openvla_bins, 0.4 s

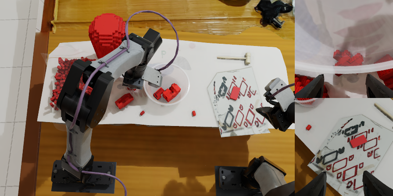R 355 24 797, -42 -16 89, 72 -66 22, 42. L -54 -65 968, -16 30 94, -15 93 -33, 49. Camera 933, -1 -33 -94

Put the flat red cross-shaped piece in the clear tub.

128 129 128 128 128 128 118 128 132 137 128 128 128 140
